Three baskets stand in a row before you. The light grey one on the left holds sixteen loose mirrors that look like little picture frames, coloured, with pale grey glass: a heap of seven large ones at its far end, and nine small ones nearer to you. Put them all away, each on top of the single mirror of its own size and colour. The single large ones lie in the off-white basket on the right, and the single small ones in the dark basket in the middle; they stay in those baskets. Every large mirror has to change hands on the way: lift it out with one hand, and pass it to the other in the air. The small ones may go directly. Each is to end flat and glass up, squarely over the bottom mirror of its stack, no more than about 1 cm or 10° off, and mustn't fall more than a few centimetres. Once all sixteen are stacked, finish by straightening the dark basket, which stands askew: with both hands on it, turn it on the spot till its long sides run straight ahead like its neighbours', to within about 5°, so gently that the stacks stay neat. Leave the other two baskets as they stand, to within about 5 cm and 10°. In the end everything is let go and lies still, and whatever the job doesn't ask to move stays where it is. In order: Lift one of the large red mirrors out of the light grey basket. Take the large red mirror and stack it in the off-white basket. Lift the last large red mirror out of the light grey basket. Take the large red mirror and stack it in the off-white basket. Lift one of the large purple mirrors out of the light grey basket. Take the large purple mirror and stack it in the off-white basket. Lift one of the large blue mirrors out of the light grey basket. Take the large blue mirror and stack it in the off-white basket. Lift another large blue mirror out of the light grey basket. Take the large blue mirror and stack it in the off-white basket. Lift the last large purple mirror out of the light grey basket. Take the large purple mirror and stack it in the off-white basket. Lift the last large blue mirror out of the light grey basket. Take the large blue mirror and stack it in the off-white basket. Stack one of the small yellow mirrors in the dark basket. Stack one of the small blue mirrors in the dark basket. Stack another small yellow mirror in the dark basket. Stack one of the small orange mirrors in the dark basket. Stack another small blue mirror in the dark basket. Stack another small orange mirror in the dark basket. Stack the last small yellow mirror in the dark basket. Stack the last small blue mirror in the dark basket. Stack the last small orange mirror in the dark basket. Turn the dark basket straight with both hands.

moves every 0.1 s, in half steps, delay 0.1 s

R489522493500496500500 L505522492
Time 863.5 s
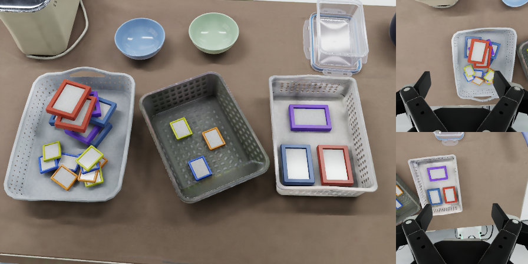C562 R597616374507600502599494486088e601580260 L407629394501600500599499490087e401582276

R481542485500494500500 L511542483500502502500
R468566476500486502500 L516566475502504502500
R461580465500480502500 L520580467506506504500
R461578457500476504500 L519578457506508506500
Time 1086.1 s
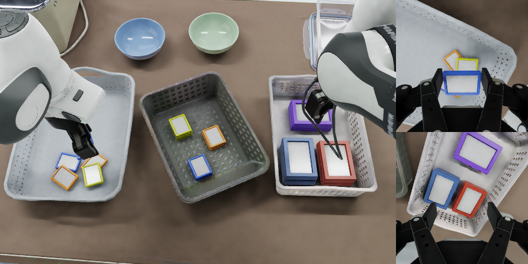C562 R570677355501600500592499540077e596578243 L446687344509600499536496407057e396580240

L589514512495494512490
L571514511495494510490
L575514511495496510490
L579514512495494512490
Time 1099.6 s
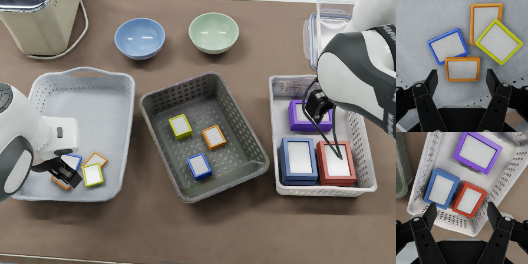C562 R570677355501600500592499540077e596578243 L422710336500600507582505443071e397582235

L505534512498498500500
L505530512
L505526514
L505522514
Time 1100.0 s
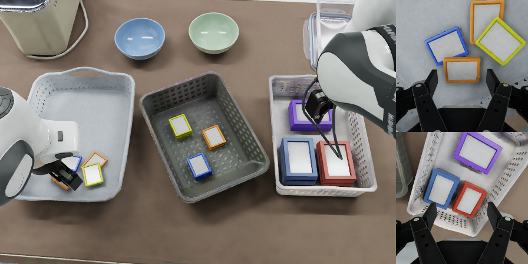C562 R570677355501600500592499540077e596578243 L422712336500600507582505443071e398581236

L505518514
L505516514
L505516516
L505516514
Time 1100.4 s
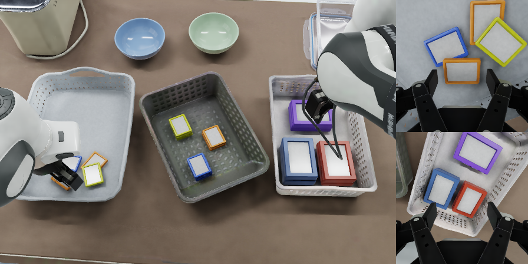C562 R570677355501600500592499540077e596578243 L423713337500600508582505443071e398581237

L503514510
L501508508
L500502506
L498498504
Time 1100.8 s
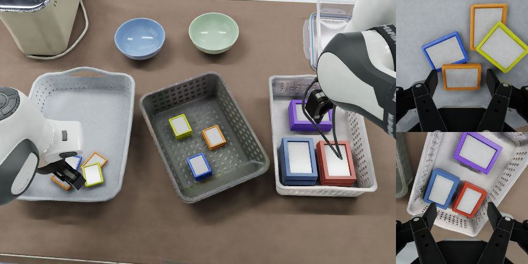C562 R570677355501600500592499540077e596578243 L423715338500600506582504443071e399580241

L496496500
L496496498
L496496496
L498496496
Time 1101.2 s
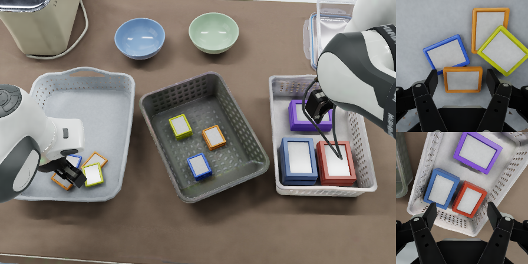C562 R570677355501600500592499540077e596578243 L423715338500600506583504444071e399580242

L498496496
L498496496
L498496496
L498496496
L498496496502500500471
L498496496502500500471
L498496496502500500472
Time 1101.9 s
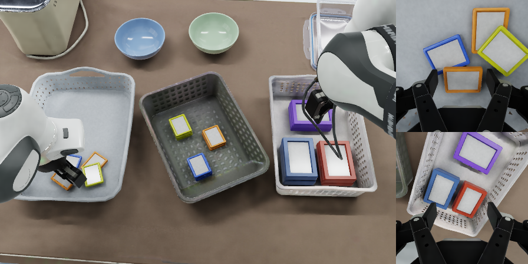C562 R570677355501600500592499540077e596578243 L423715338500600506583504444057e399580242

L498496494502500500484
L498498494500500500484
L498500496500500500484
L498474496
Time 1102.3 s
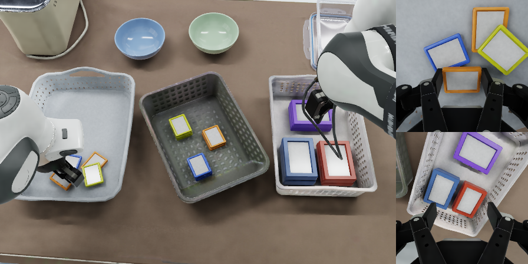C562 R570677355501600500592499540077e596578243 L423715338500600507583504444057e399580240

L498450494
L506408496498506500490
L514376499498512500490
L549366511496518500490
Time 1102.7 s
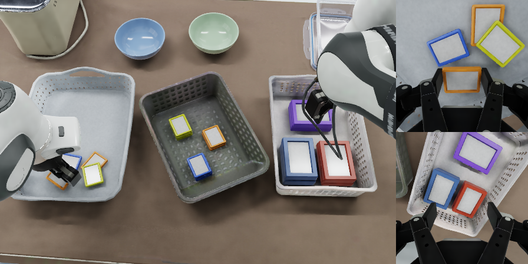C562 R570677355501600500592499540077e596578243 L423706337499600506583504444057e397582234

L580374518496526500490
L600414525494526500490
L610454530492526501490
L611484534488522501490
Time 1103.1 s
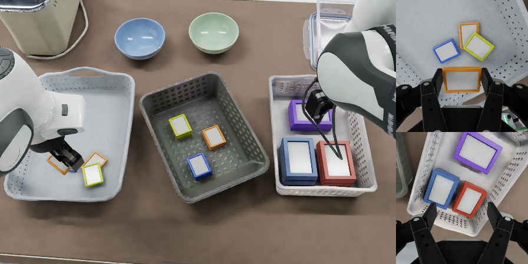C562 R570677355501600500592499540077e596578243 L433689339498600508576507436057e395584227

L613506538486518499490
L615516544484516499490
L620520546484514499490
L593520537484510499490
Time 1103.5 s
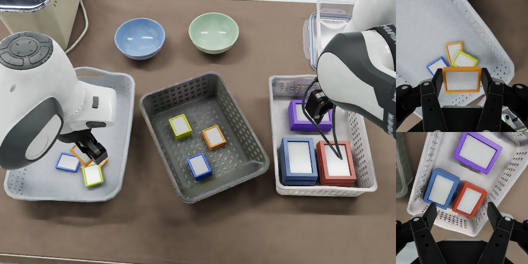C562 R570677355501600500592499540077e596578243 L446687342497600507570507429057e398582235

L595520537486510499490
L597518537486512499490
L607516538486514501490
L586516532488510501490
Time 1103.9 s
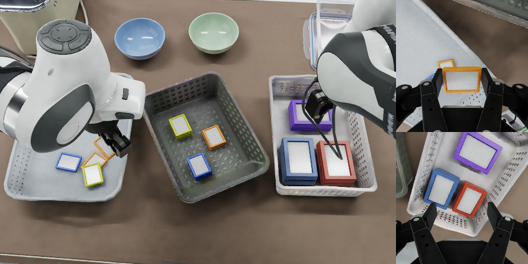C562 R570677355501600500592499540077e596578243 L457687346497600505566506425057e402580245

L591518536488510501490
L591520540488512503490
L601520543488514503490
L581520538490510505490
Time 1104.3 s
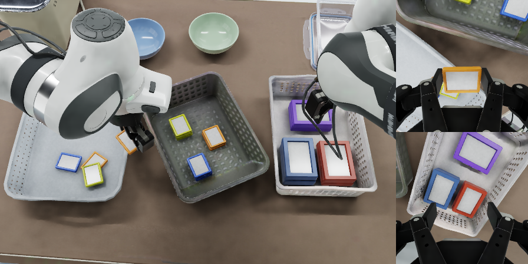C562 R570677355501600500592499540077e596578243 L469687348498600503562503421057e405579253

L583524540490512505490
L585526544490512507490
L598524547490514507490
L579524542492510507490
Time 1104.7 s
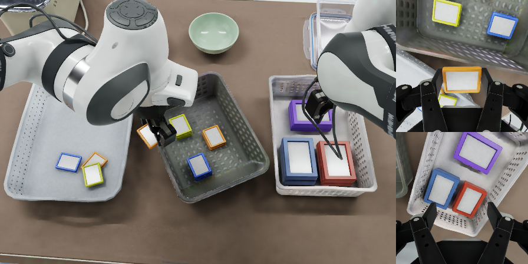C562 R570677355501600500592499540077e596578243 L480686351498600501557502418057e409580262

L583528544492512507490
L587532546492512507490
L598532549491514509490
L579532542492510507490
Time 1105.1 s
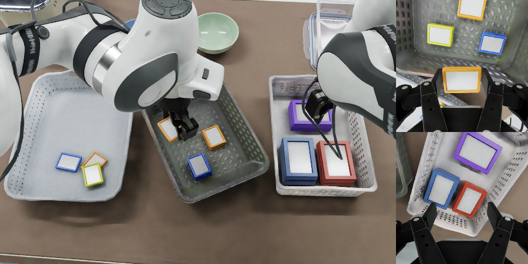C562 R570677355501600500592499540077e596578243 L490686355497600500552502415057e414582270

L581548544492512507490
L582562546492512507490
L587570546493514509490
L579586540493514509490
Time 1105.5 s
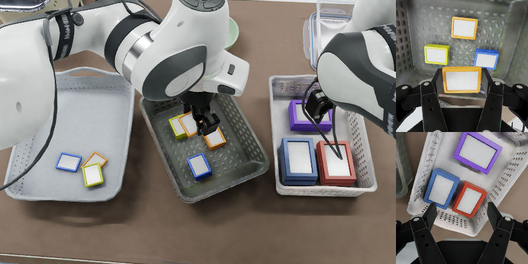C562 R570677355501600500592499540077e596578243 L500688358496600499547501412057e419586279

L565594537493512509490
L548596533492510507490
L536588529494508506490
L530576528496508504490
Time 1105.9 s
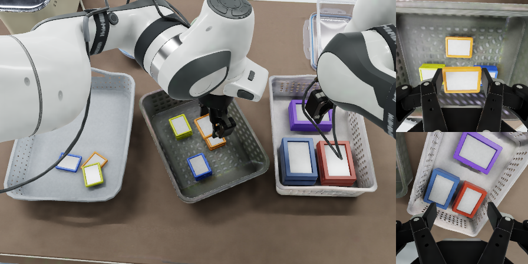C562 R570677355501600500592499540077e596578243 L507696360494600497543500410057e424590287

L526568524498506504490
L522562523498506502490
L520562521
L518562521
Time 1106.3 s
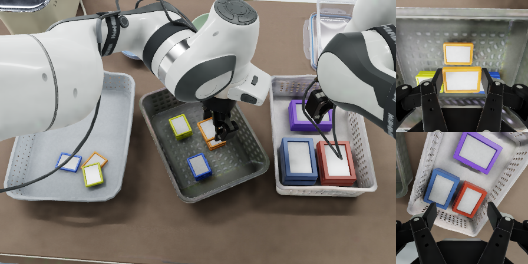C562 R570677355501600500592499540077e596578243 L508700360493600496542499409057e426592290

L518562521
L516564521
L516560521
L515556519
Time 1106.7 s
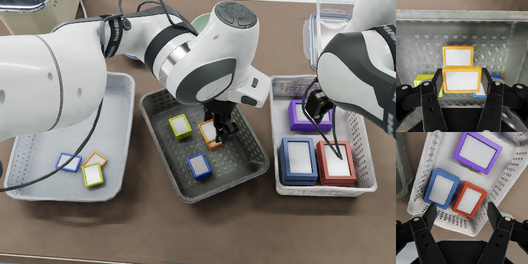C562 R570677355501600500592499540077e596578243 L509703361493600496541499409057e426593291

L513550519
L513546519
L513546519
L513546519
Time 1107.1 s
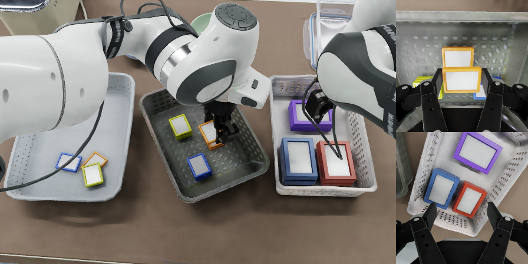C562 R570677355501600500592499540077e596578243 L509704361493600496541499409057e427594292

L513544515
L509536511
L505526508
L500512504
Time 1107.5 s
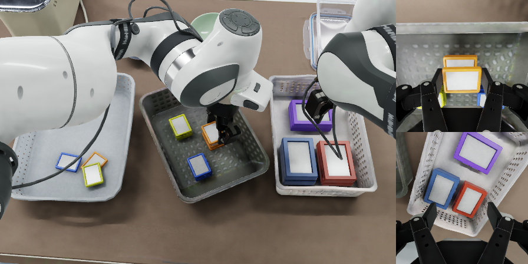C562 R570677355501600500592499540077e596578243 L511709363492600496540499408057e429596295

hold
L496492498
L496490496
L494492496
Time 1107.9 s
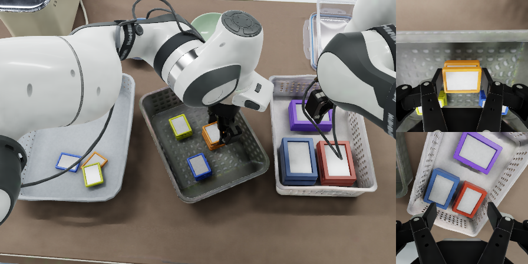C562 R570677355501600500592499540077e596578243 L511710364493600496540499408057e430597296

L494494494
L492494495
L492494495
L492494495
L492496495
L491498493
